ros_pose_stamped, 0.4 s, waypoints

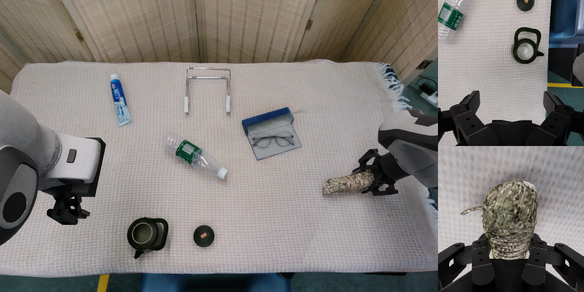R 460 -429 43, -9 33 -94, -97 -26 0, 46. L 322 256 301, -2 -2 -100, -100 -3 2, 85. Camera 190 -19 858, 41 3 -91, 6 -100 0
right_pose: {position: {x: 0.4596, y: -0.4287, z: 0.0427}, orientation: {x: -0.782, y: 0.599, z: 0.139, w: 0.105}}
right_gripper: {position: 0.0460}
left_pose: {position: {x: 0.3220, y: 0.2562, z: 0.3007}, orientation: {x: 0.719, y: -0.695, z: 0.000, w: 0.011}}
left_gripper: {position: 0.0850}

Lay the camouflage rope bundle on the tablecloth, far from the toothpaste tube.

right_pose: {position: {x: 0.4608, y: -0.4303, z: 0.0305}, orientation: {x: -0.780, y: 0.601, z: 0.136, w: 0.107}}
right_gripper: {position: 0.0061}
